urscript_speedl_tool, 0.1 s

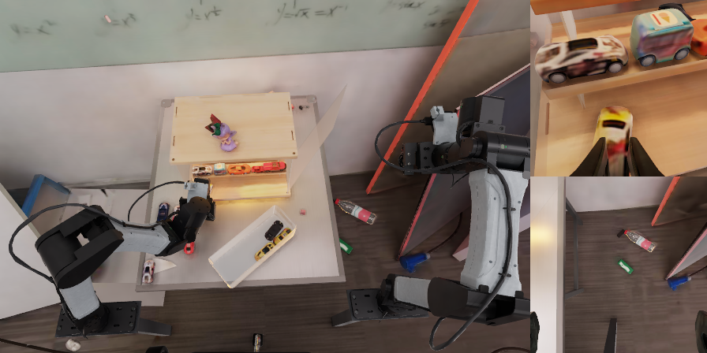R 371 635 387, -2 88 48, 100 0 4, 98. L -180 907 429, 12 48 87, 99 2 -15, 15. Camera 956, 1 88 47, 100 -1 0

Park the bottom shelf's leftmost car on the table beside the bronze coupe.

speedl(in_tool([0.000, 0.000, 0.000, 0.00, 0.00, 0.00]), a=5) # right
rq_move(0) # right
speedl(in_tool([0.004, 0.003, -0.005, -0.02, -0.01, -0.02]), a=5) # left
rq_move(216) # left
